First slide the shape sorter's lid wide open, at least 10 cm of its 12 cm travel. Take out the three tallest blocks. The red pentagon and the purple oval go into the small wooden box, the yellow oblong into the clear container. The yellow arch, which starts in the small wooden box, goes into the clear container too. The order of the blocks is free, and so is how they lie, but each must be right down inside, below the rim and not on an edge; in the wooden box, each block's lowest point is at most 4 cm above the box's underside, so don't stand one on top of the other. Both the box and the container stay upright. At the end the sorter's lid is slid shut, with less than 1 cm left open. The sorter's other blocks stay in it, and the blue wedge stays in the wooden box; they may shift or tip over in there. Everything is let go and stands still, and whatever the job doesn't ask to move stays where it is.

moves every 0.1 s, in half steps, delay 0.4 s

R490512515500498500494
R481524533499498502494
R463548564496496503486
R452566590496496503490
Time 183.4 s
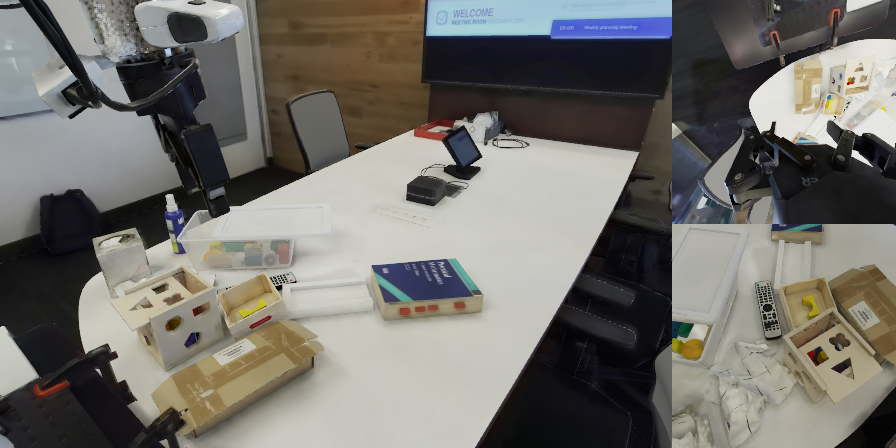C528 R462553358510599511442497581087e360463282

R436586616495494504479
R428600632495494506486
R424606639495494506475
R424610643495494506484
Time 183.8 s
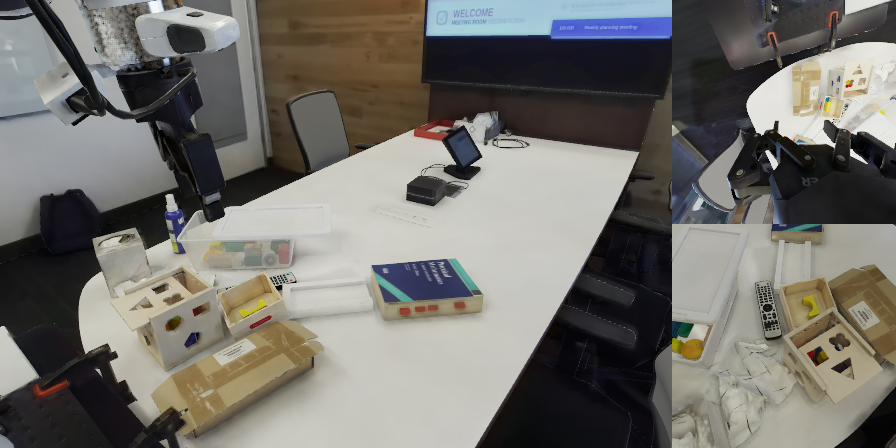C528 R456559366509599509439498579071e365461284

R426612644494494508473
R427612647492494507480
R429612652491494509476
R426614658493494510485
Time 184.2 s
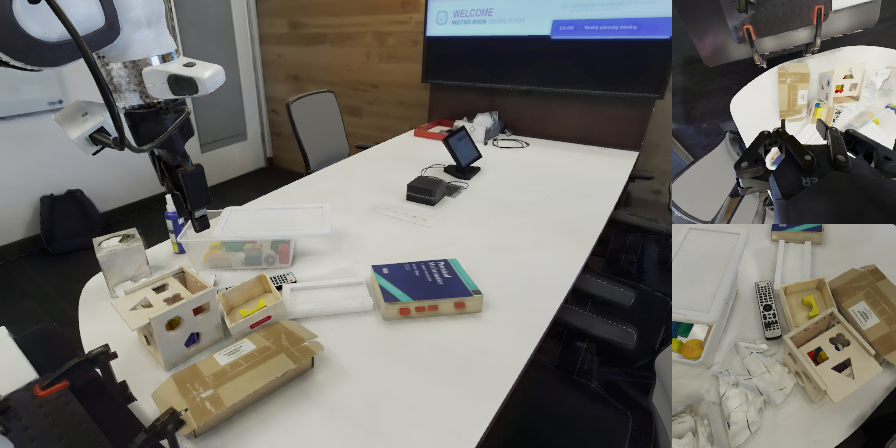C528 R446571382507600507436499577051e374456294

R428618659493494510469
R429622657493494510477
R438626643494494508486
R445628634496496507495
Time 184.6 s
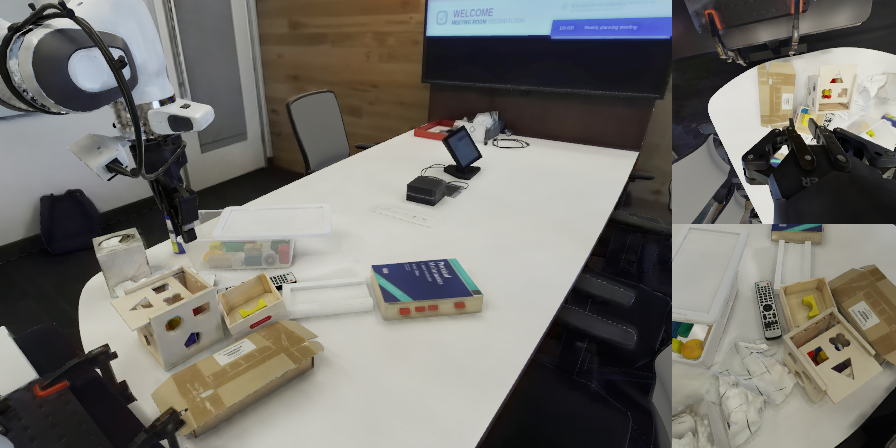C528 R433586401505600503432501573023e387452314

R459626611
R467622595
R479600572
R490578555
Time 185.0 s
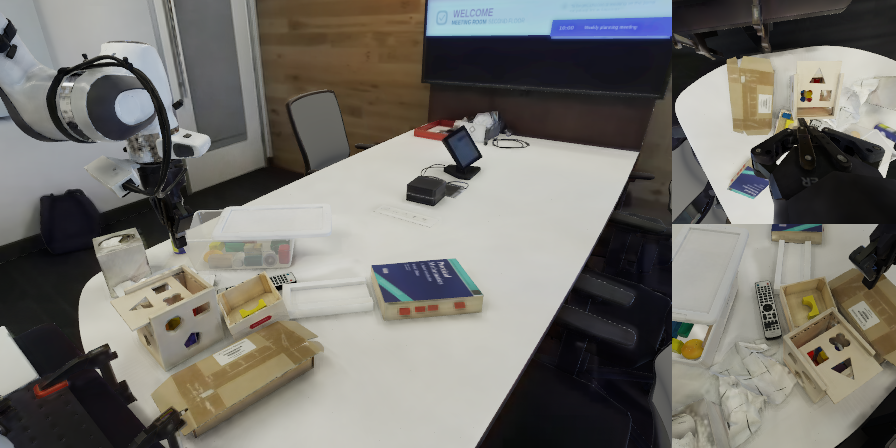C528 R421605421500600500429501570000e400458340

R501546538
R509520527
R511504519
R511496514
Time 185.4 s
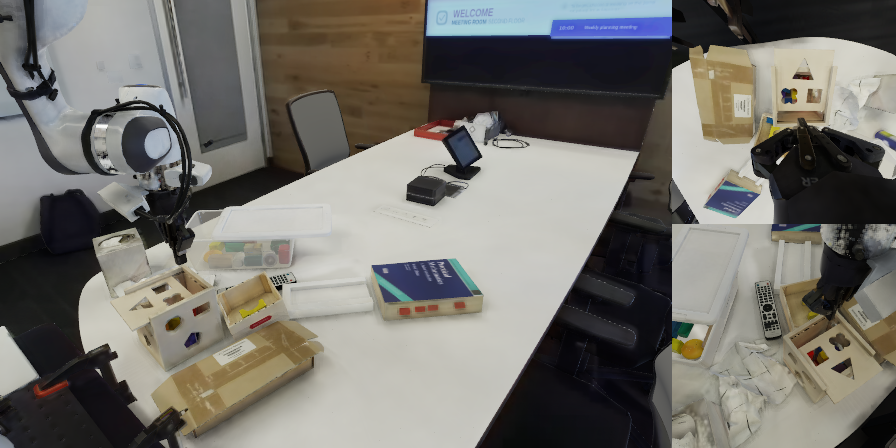C528 R416618430498600499429500570000e406465354

R510494512
R509496509
R507496508
R504498505
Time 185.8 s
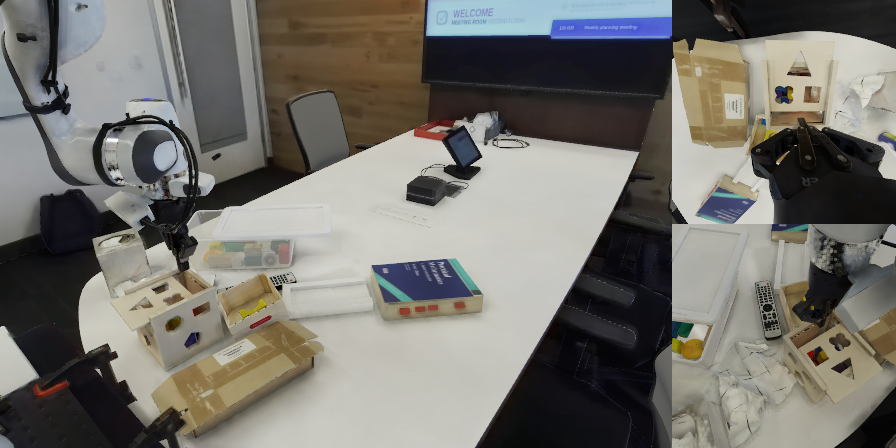C528 R416621432498600499429500570000e408468359

hold
hold
hold
hold
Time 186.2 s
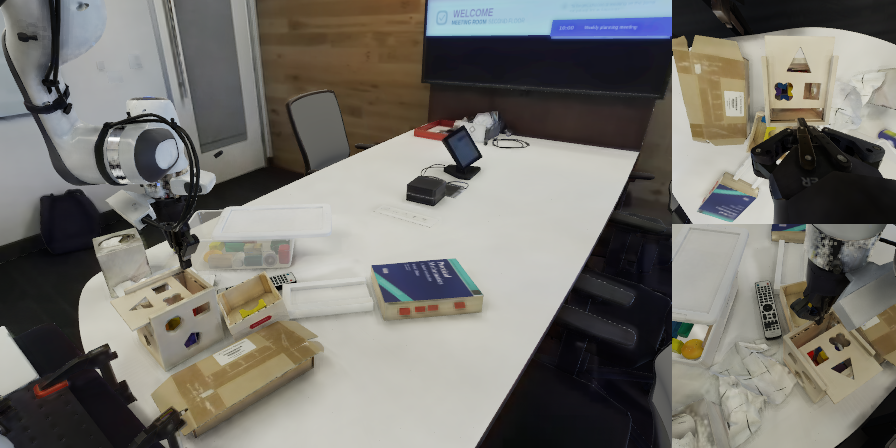C528 R417621433499600499429500571000e408468359

R498520499
R496540498
R496558498
R495568497
R497566501
R500560504
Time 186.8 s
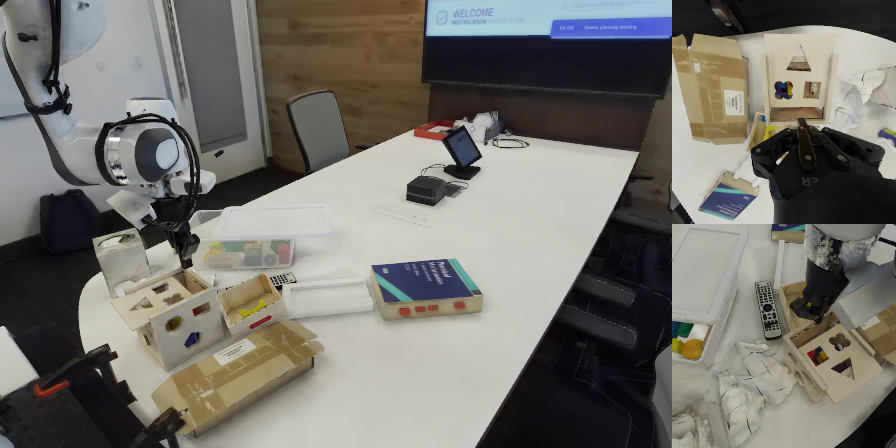C528 R417622433500600500429500571000e408469360

R492544498
R485532490
R467518472
R453508456
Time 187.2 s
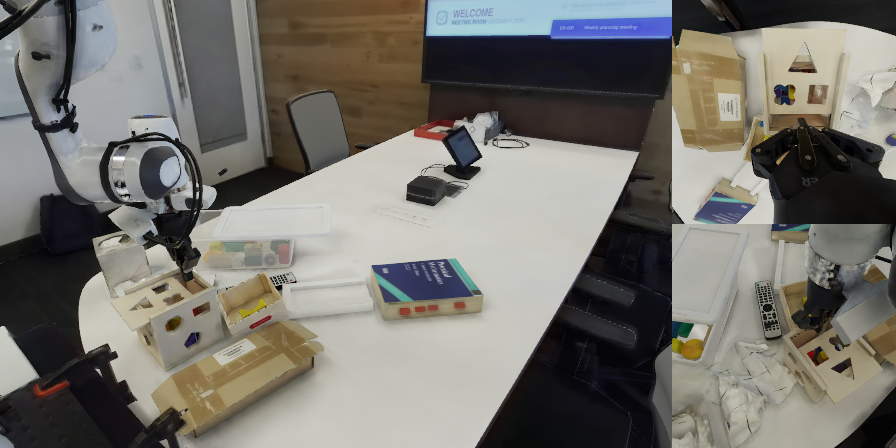C528 R416631432500600500429500571000e409473365

R441502440
R435498429
R442490430
R451486434
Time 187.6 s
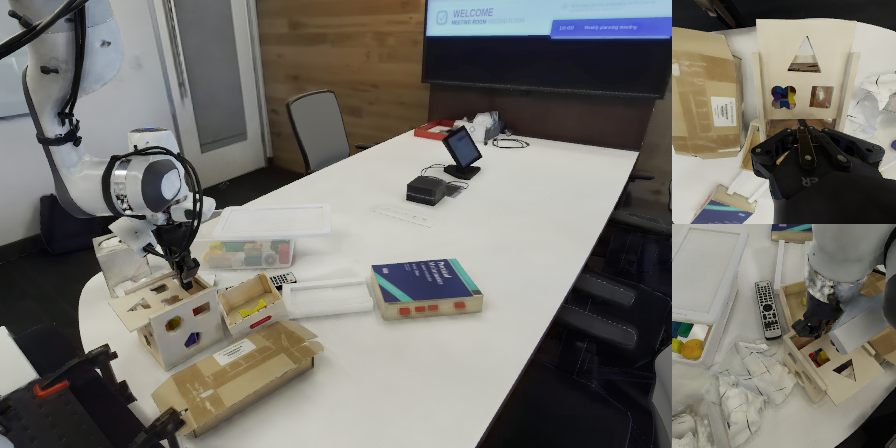C528 R413635431500600500429500571000e408475368

R463482445
R471482451
R482482464
R491484473
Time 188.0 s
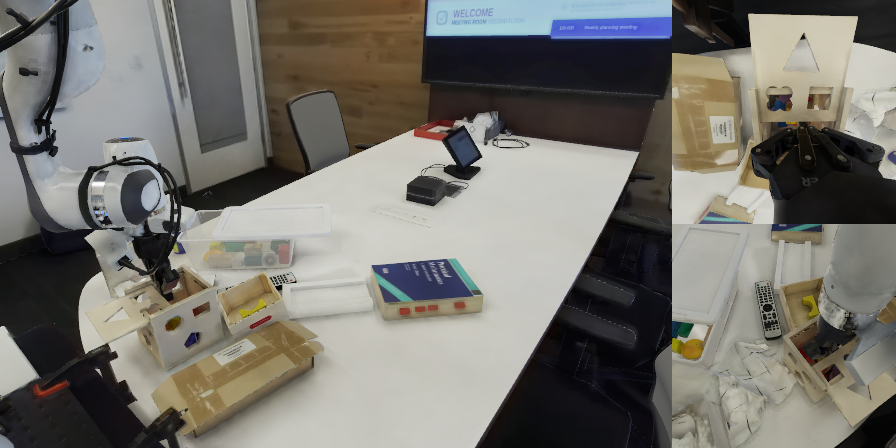C528 R403637422499600500429500570000e403474368

R498484481
R501486485
R501488485
R500488487
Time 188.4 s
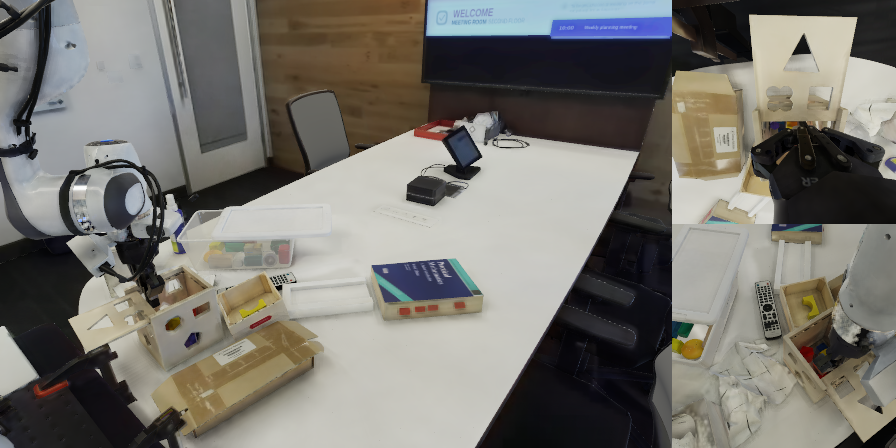C528 R400636419499600500429500570000e401473367

R500490487
R500490491
R500494496
hold
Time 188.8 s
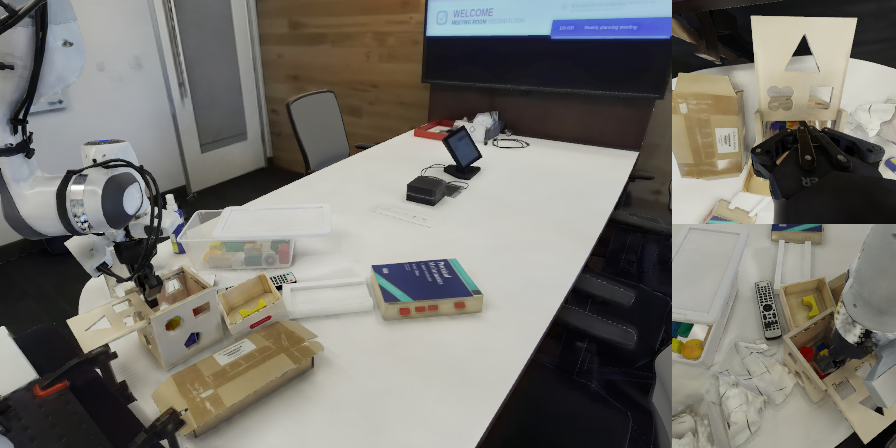C528 R401635418499600500429500571000e401472366

hold
hold
R500504500
R500504500
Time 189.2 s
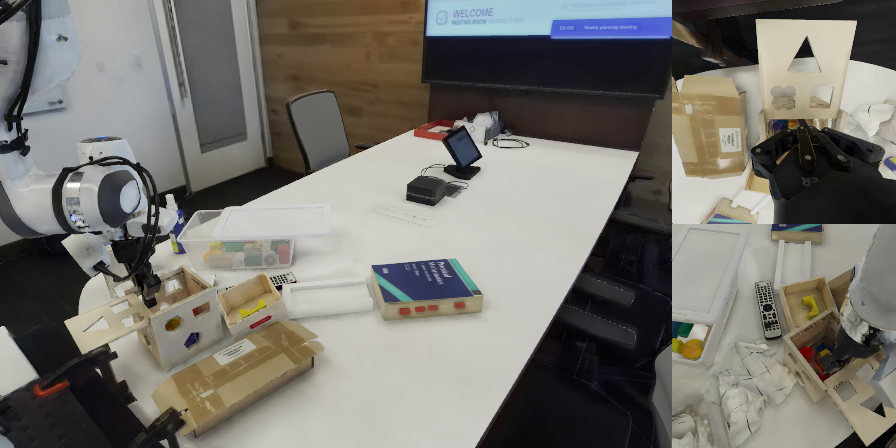C528 R401634417500600500429500571000e401471364

hold
R500504500
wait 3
R515490514
R529476531
R551464553498500499520
R571450572498498499520
R567452570500498500517
R557458560500498500508
R530472538
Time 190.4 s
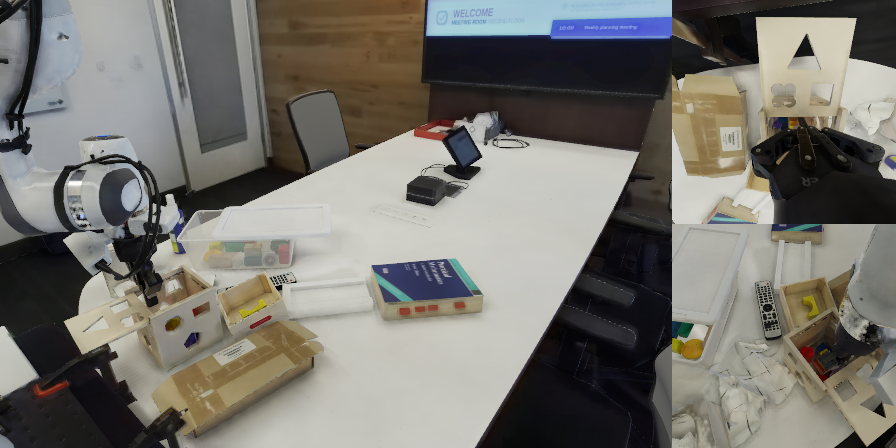C528 R404632420500600500430500571007e403470363

R510484521
R498490513
R494492508
R498492508
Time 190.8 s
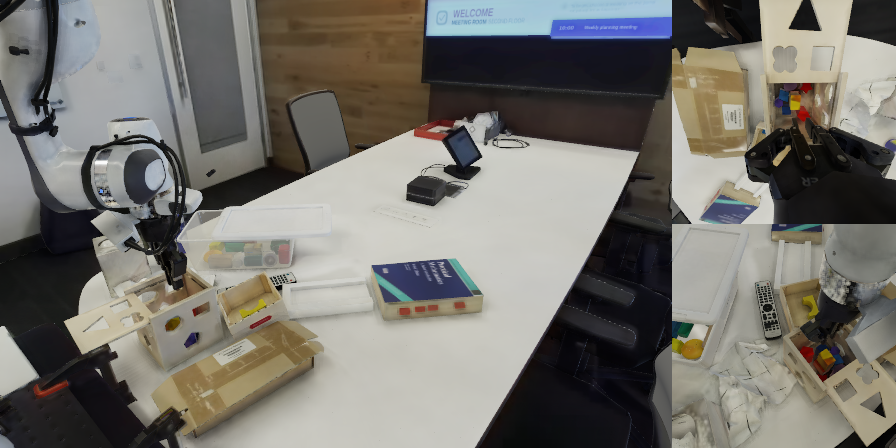C528 R413628428502600500430501571020e405470362

R502494505
R504496502
R503498499
hold
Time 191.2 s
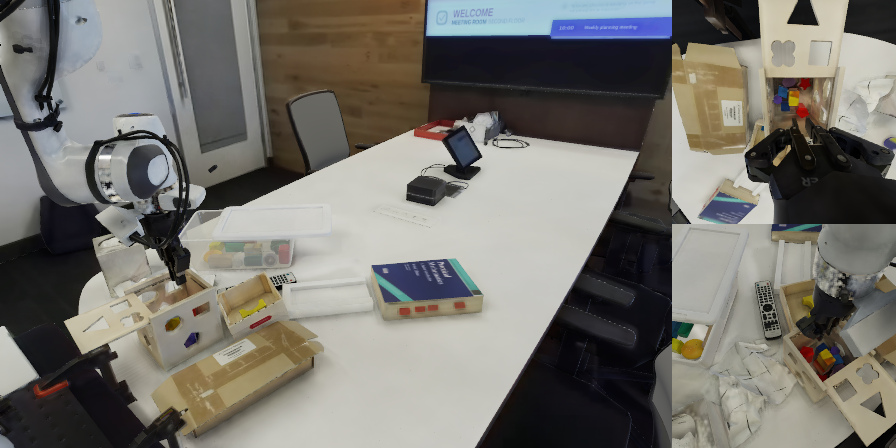C528 R412627429501600499429501571020e406470362

hold
hold
R487508482495500497512
R473520468490502493512
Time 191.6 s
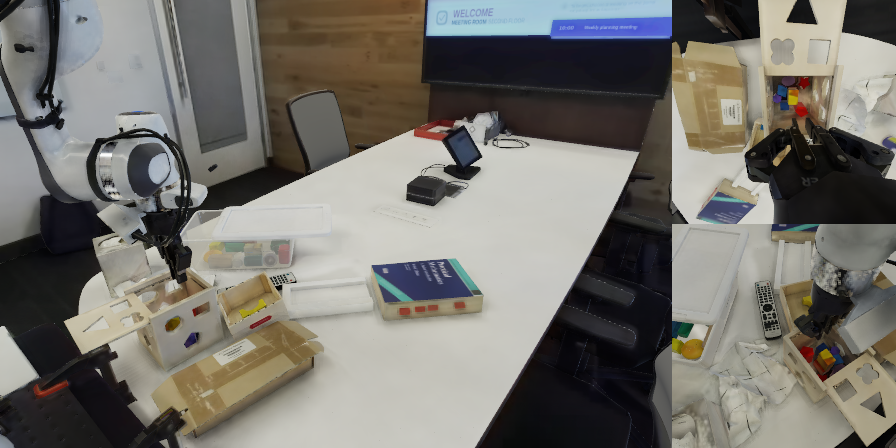C528 R413626430500600499429501571020e406470362

R466534460492502494510
R464546457495502493500
R477560466498502495500
R493574478
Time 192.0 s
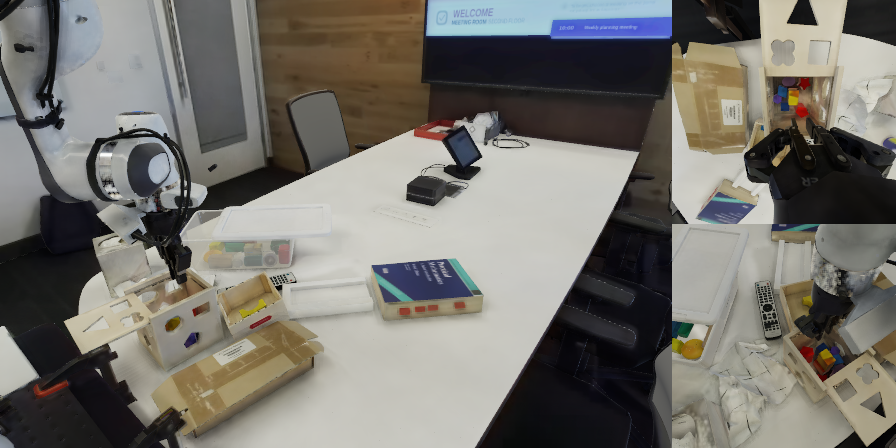C528 R411627427500600497429503571032e405470362

R504576493505502496500
R506576501505500496500
R505568507505500496500
R503562513505500496500
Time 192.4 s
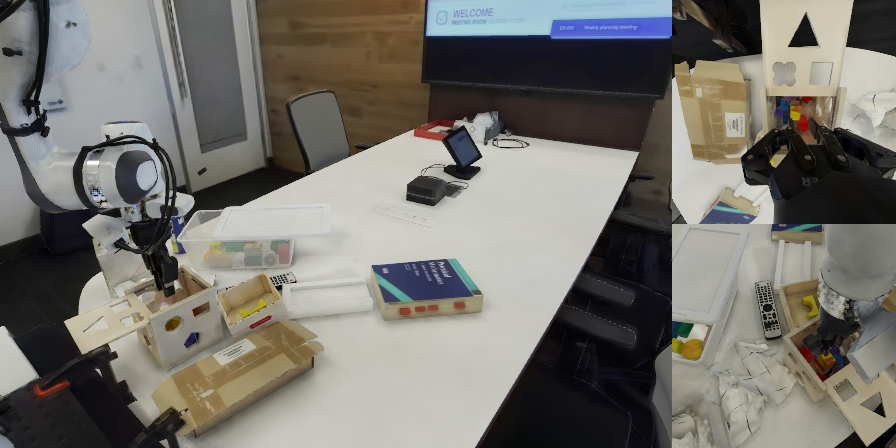C528 R407632422502600493429506571033e403471364

R503554515505500496500
R503548515505500496500
R504538513506500496500
R504528513506500496500
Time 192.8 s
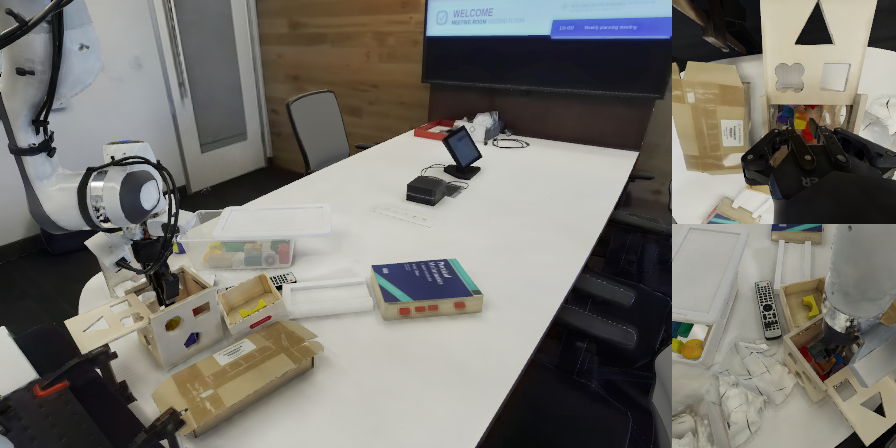C528 R407640420502600493429506571033e403476369

R505522512506500496500
R503518511505500496500
R503516511505500496500
R503516511505500496500
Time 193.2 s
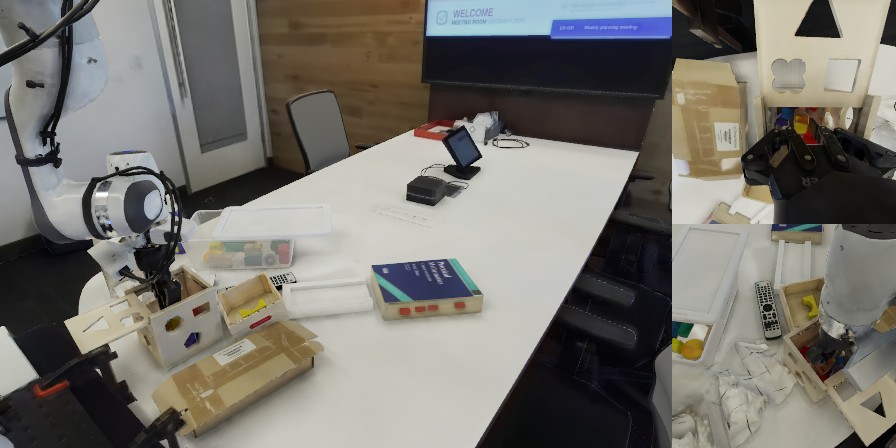C528 R407643421502600493429506571033e403479372

R503516508504502497467
R500514504503502499467
R501508503503500499470
R501504503500500500477
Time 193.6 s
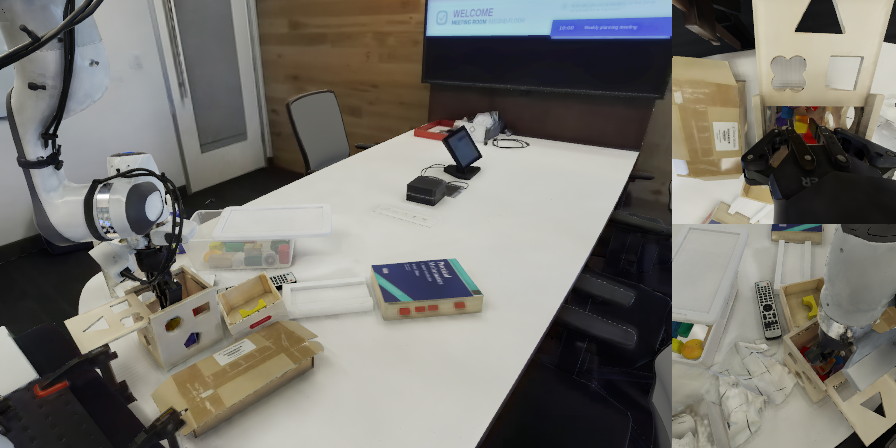C528 R408644422503600494429506570033e402480373

R500504500500500500477
R500504500500500500477
R501504498
R501504498
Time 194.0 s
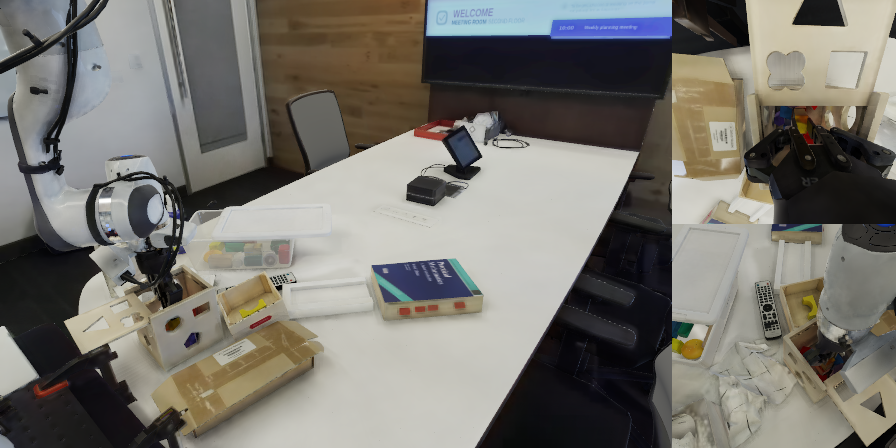C528 R408645422504600496430506571023e402480374

R501504498
R501504498
R501504498
R501504498
R501504498
R499504497
R499504497
R499504497
R499504497
R499504497
R499504497
R499504497
R499504497
R499504497
R499504497
R498488495
R495470493
R493448492
R491428491
R491392491
R488362487
R492344485
R494338481
R496360494496508503490
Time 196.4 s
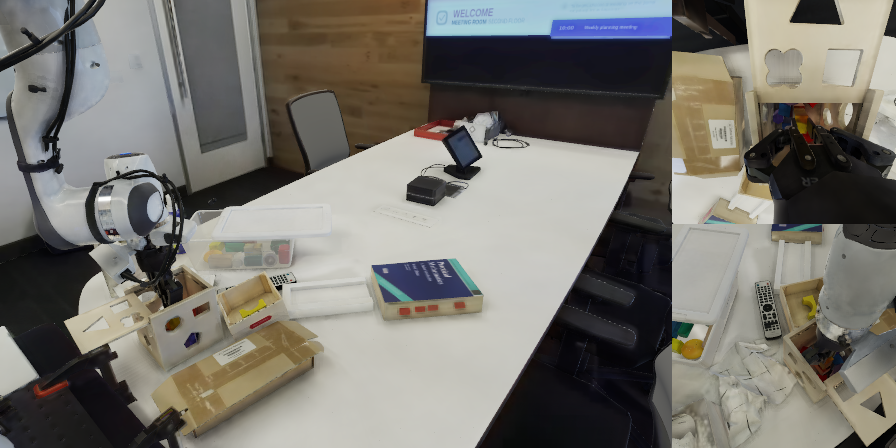C528 R407641424504600497429505571023e401476370

R494386508496512503490
R490420546498522504490
R485444582497528505490
R479462624499542506490
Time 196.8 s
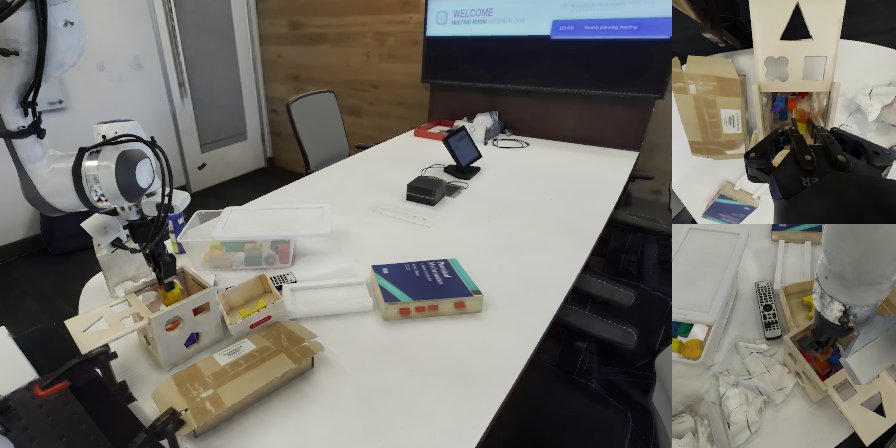C528 R407623428505600498432505573023e400468361

R475474654499552506490
R470486673499558506490
R468496681498560508490
R470502687498564508490
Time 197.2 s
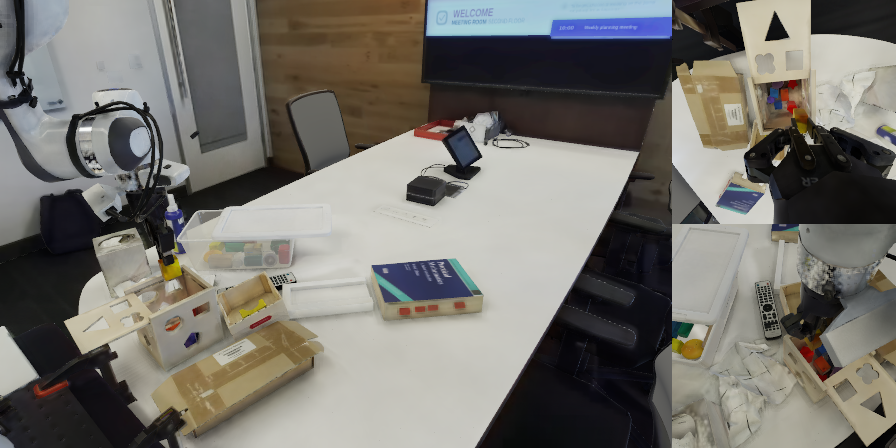C528 R407615440504600499443503582023e399468361

R473506688500566509490
R475510689499556506490
R474514687499544506490
R475518667497530505490
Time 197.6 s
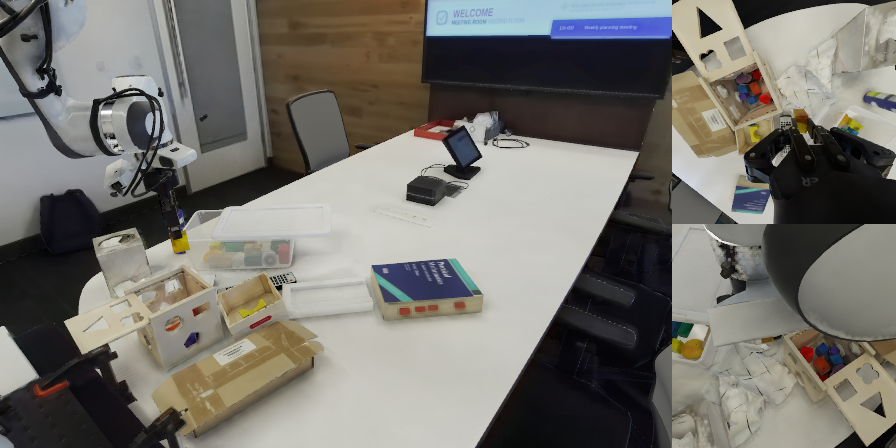C528 R403615466502600501471499596023e397478372

R475522649496522507490
R479518615496516507490
R481510589498510508490
R484496557498506508490
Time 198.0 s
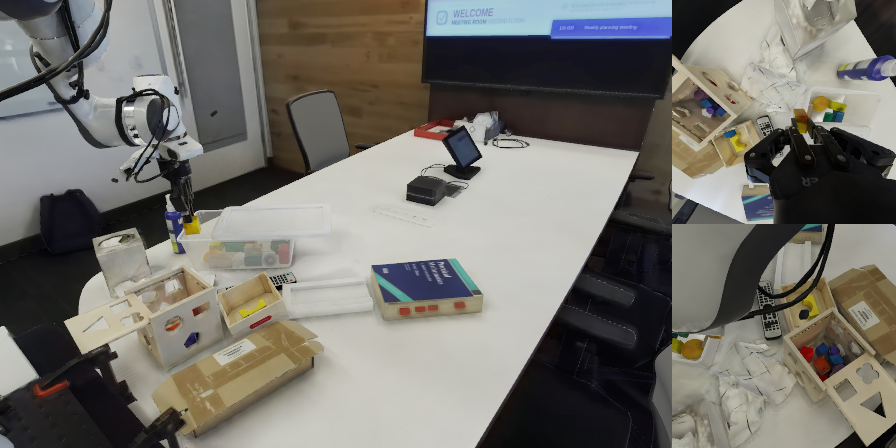C528 R402618491503600502492498600023e395495384

R483484534498504508490
R485474517496504507490
R483468507496502507490
R484466501495502509490
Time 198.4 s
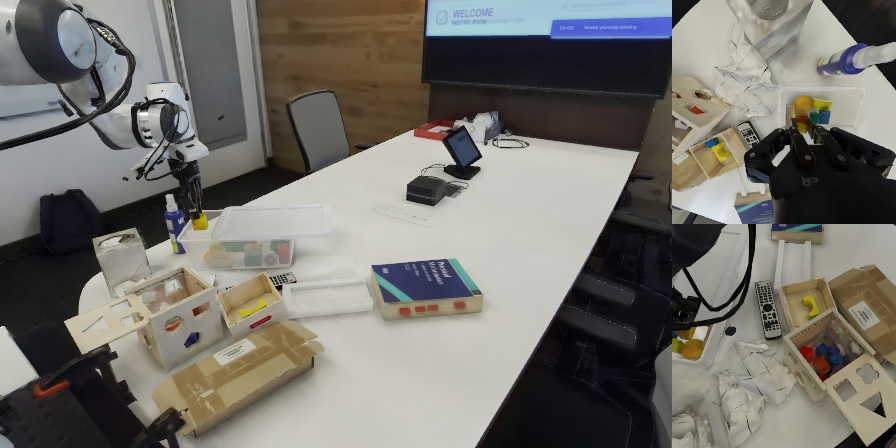C528 R401624502503600503497497600023e394508390

R483466498495502509490
R488470496496500507490
R492480494
R496488491
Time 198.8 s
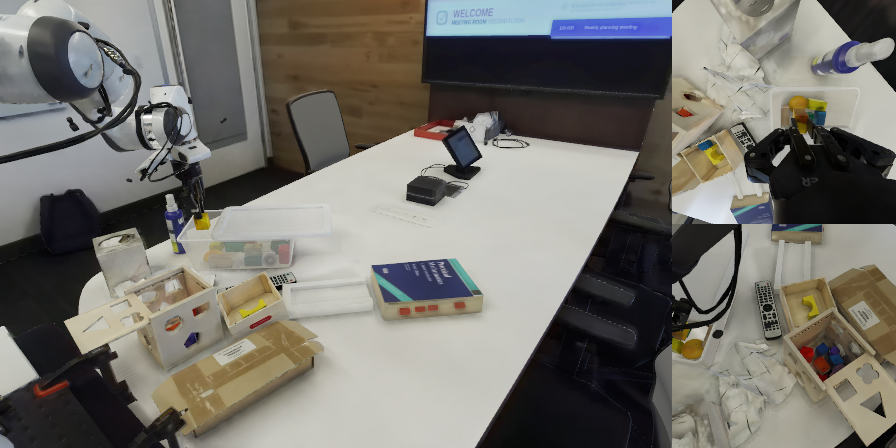C528 R400624505502600503498497600023e394512391

R498492490
R500496491
R501498494
R501500494
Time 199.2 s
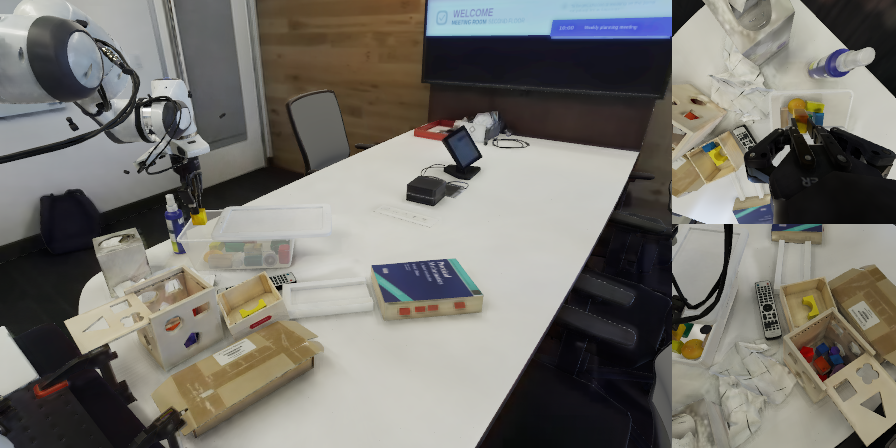C528 R399621505499600502499498600023e394512391

R501500494
R502500496
R501500498
hold
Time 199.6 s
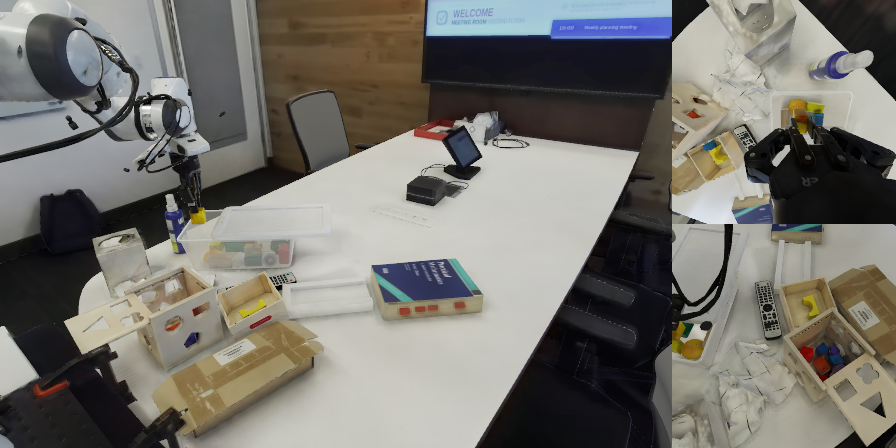C528 R399620505499600501498499600023e394512391

hold
hold
hold
hold
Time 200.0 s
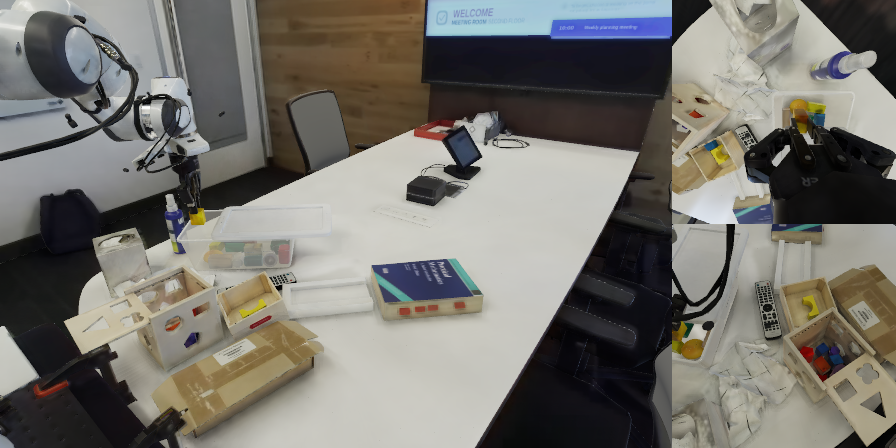C528 R399620504499600501498499600023e394511391

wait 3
R502522505
R502544505
R501582507
R501614512504500500490
R499622515
R499618520
R499592524
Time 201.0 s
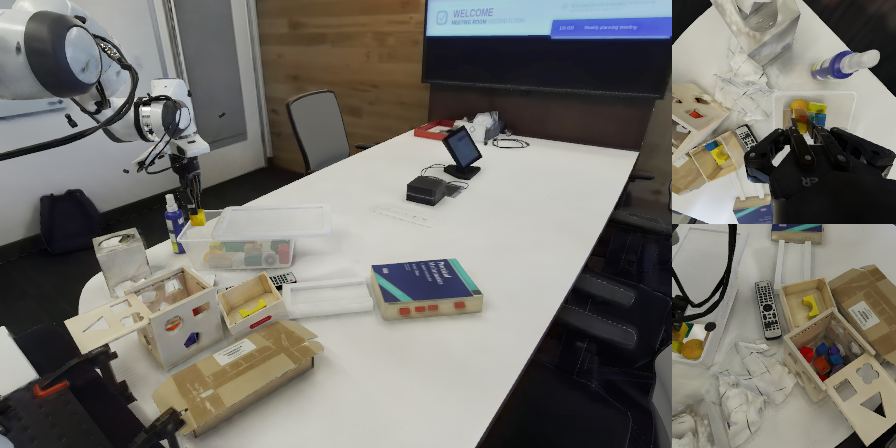C528 R399625503499600500498499600023e394514392

R500570527
R502552528
R500546527
R500534522
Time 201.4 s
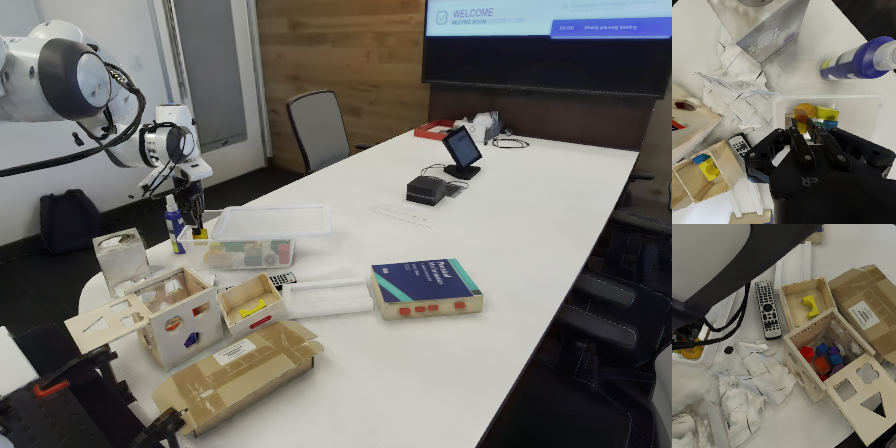C528 R399641502499600501498499600023e394522393

R499526520
R501518516
R500518513
R499518511503498499514
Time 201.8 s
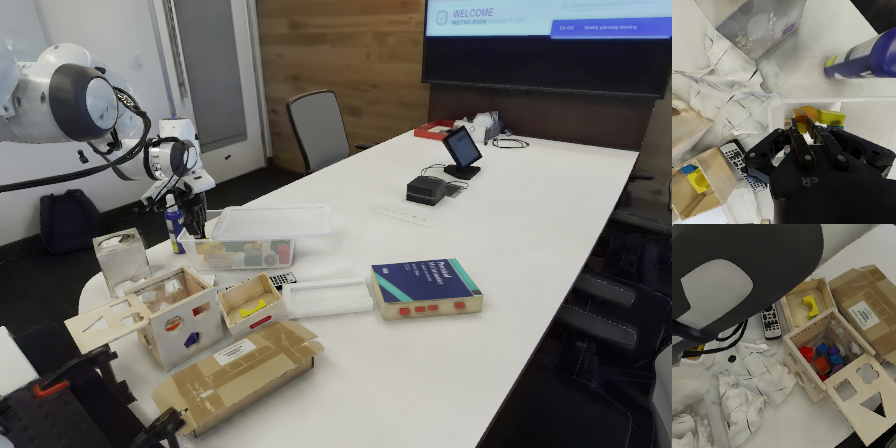C528 R399645504499600502498498600023e394527394

R500518509503498499510
R499514511503498499510
R500506513
R500498513
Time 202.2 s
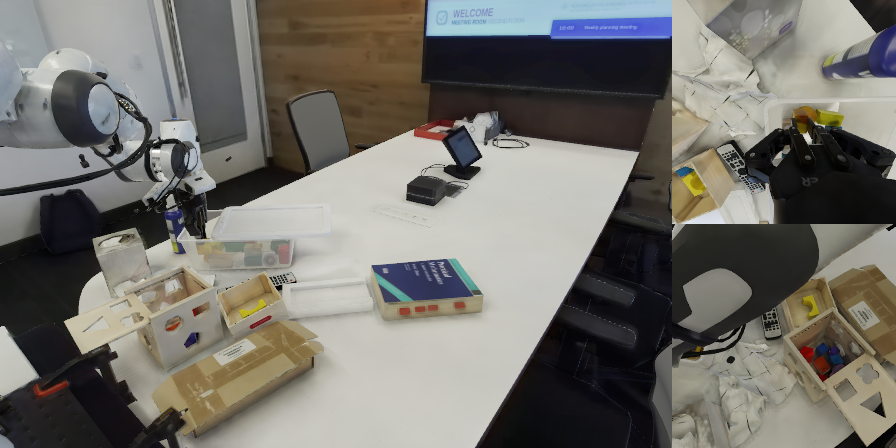C528 R399646504499600502498498600026e394530394

R500494509
R500492504
R498494499
R499498497
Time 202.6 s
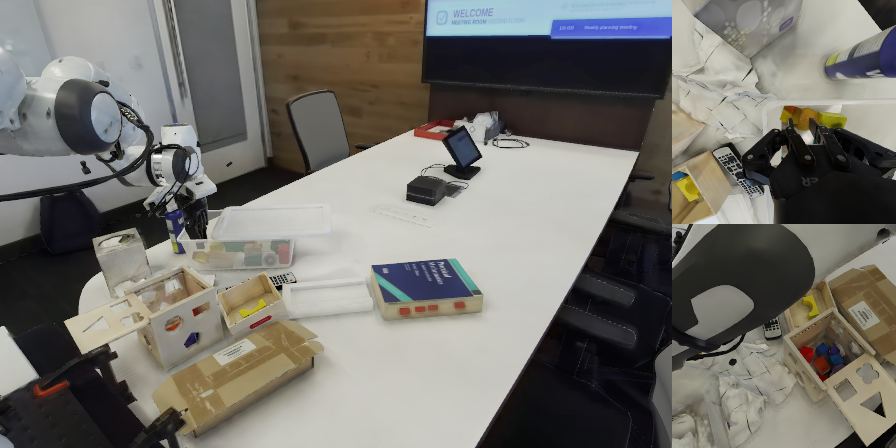C528 R399648505499600503497497600033e394532394

R498498495
R500498496
R500498496
R501498494
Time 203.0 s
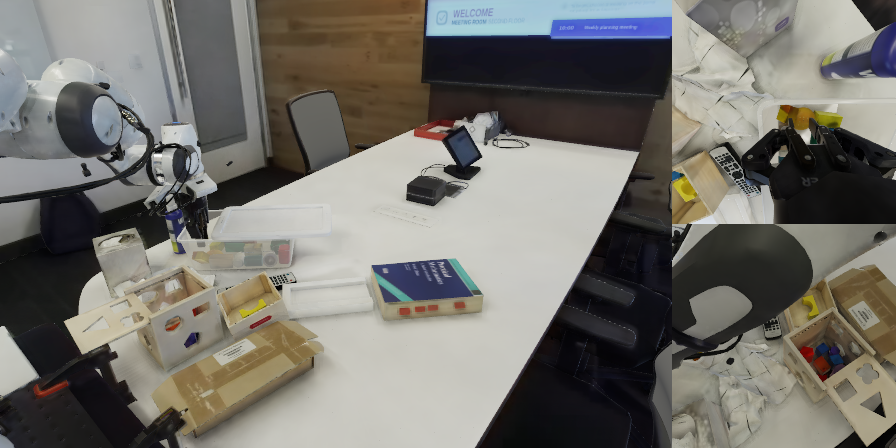C528 R399648506499600503497497600033e394532394

R500498496
R500498496
R500498496
R500498496
R500498496
R500498496
R499496497
R501496498
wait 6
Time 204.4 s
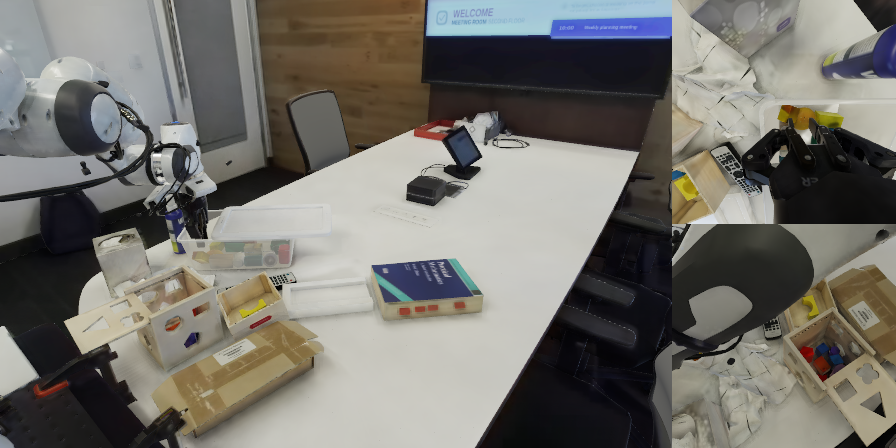C528 R399647506500600503497497600033e394532394

R500478500
R498452499
R499418497
R499392493
R513388471498496499500
R525396447496492495500
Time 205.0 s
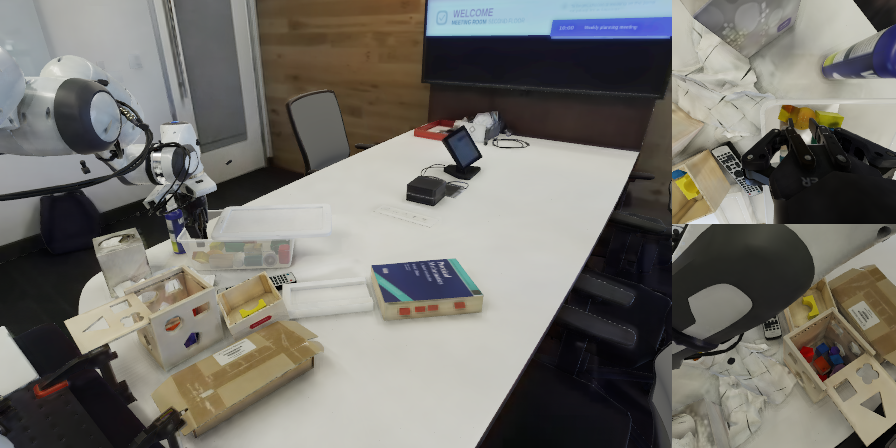C528 R399646506500600503497497600033e394529394

R551414405495486493500
R572428373496478491500
R594448343497470487500
R605460322497462483500
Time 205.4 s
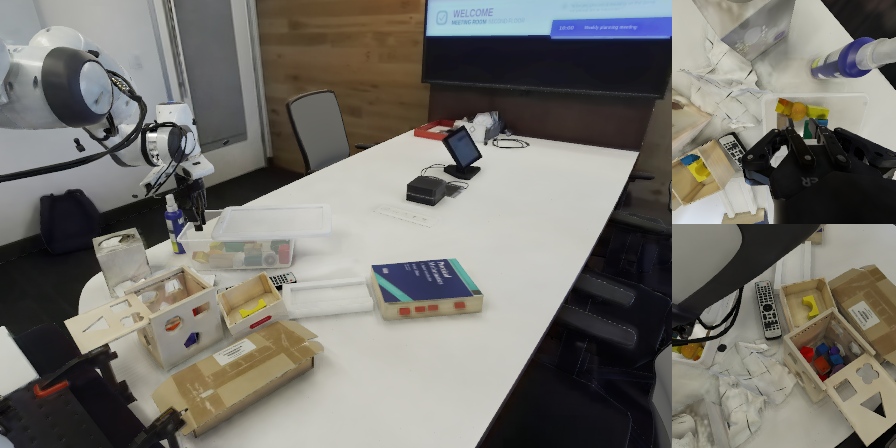C528 R400631506500600505496495600033e394517392

R606472310498458481500
R601482307498456481500
R597492311499454479500
R595498319501452480500
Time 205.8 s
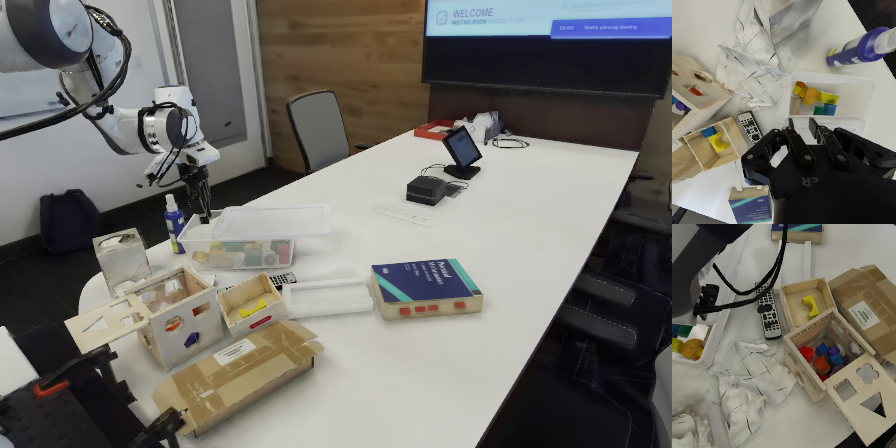C528 R413622490506600504485497599033e397498385

R588520332501460485500
R585538343501470489500
R573556375501478494500
R560566405502482496500
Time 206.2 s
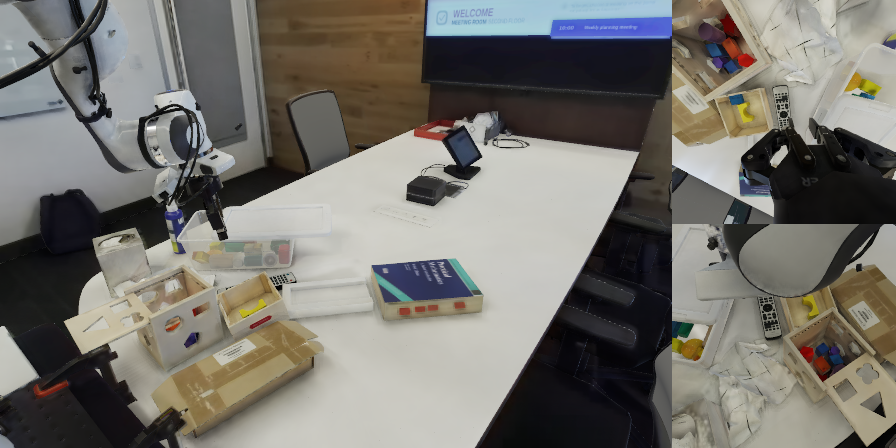C528 R433623460517598505464501593033e401482375

R543558443504484497500
R532552472504486497500
R519536498502488496500
R511524517501490498500
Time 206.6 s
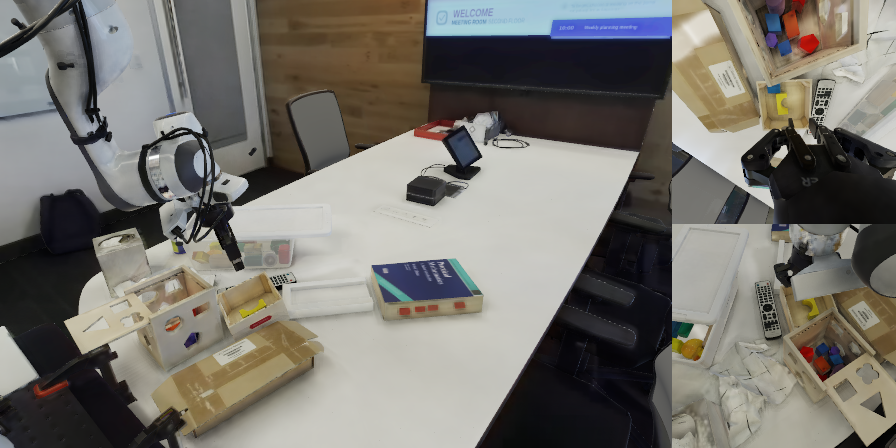C528 R445630437519598506457503590033e404478371

R507514526501490498500
R507508530503492499500
R507508530503492499500
R507508530503492499500
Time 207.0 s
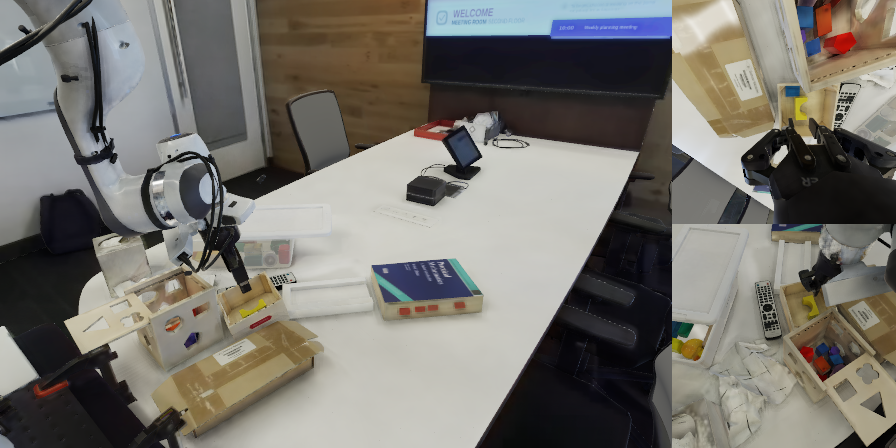C528 R447635432520598507455503589033e406479372

R507510526503492499500
R505510521
R505510512
R502508505
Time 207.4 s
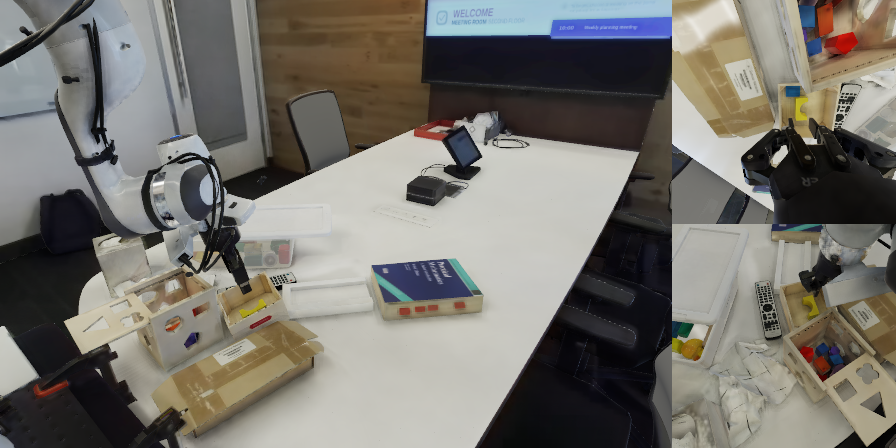C528 R447635433520598508454502589033e406480372

hold
hold
R496496498
R498494499
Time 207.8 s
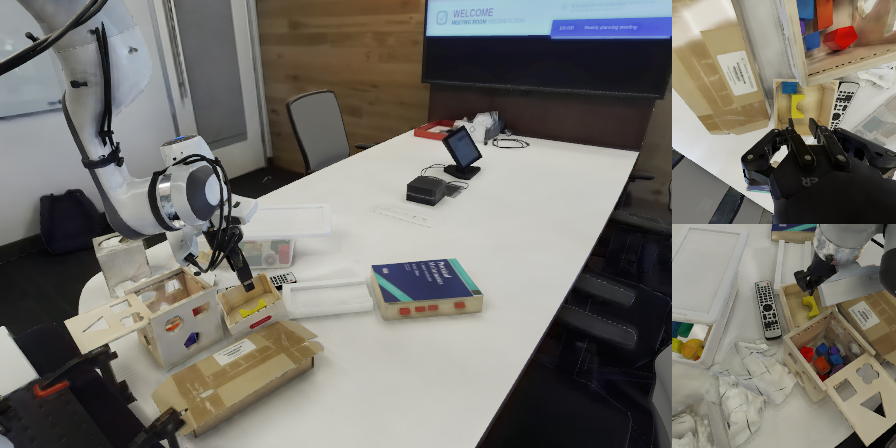C528 R448636436520598509452502588033e407481373

R499494497
R499494497
R499494497
R499494497
R499494497
R499494497
R499514497
R500536496
R502560496499498502500
R504582497
R506584501
R510578507502496501500
R512566513
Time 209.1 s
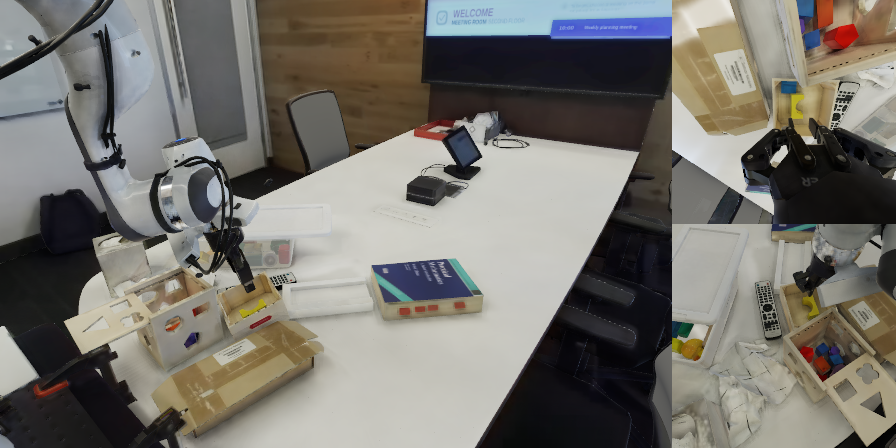C528 R448638435519598509451502587033e408483375

R512556515
R512550515
R511548514
R508538511
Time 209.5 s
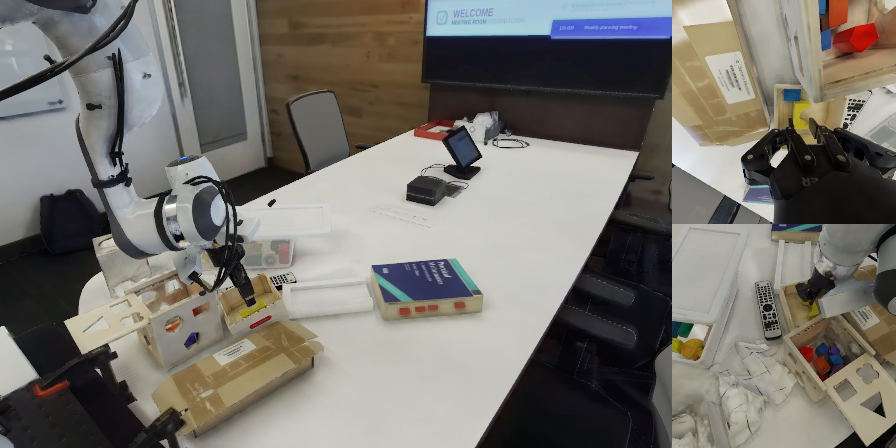C528 R448647434519598509450501587033e409489379

R506530510
R505524507
R504518506
R504516506
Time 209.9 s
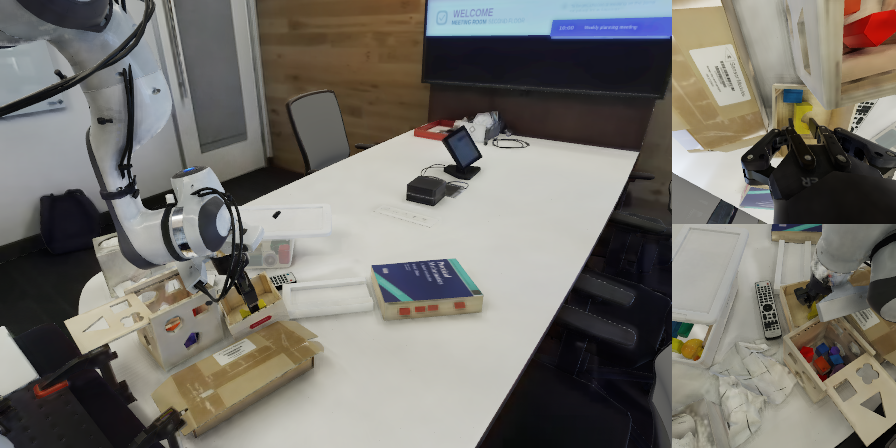C528 R449651435519598509450501586033e410493381

R502516505
R502516505500500500467
R503514504500502500467
R501508503500502500470
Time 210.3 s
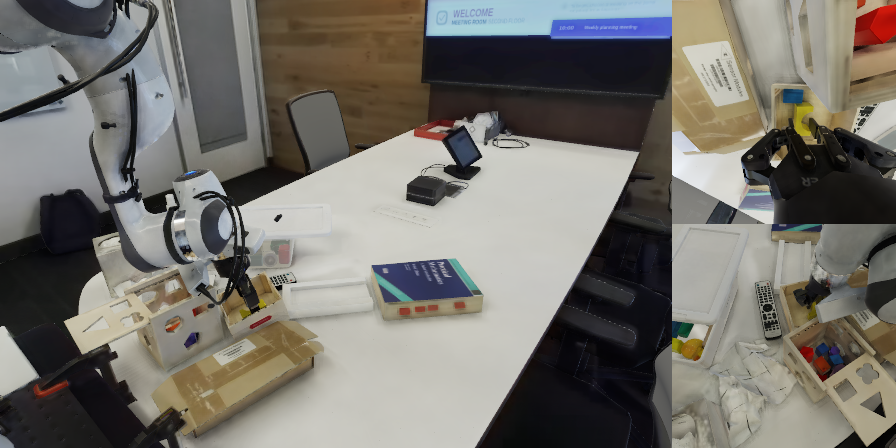C528 R449652436519598510450501586033e410495382

R501502503500502500480
R500502500500500500482
R500502500500500500482
R498502499500500500482
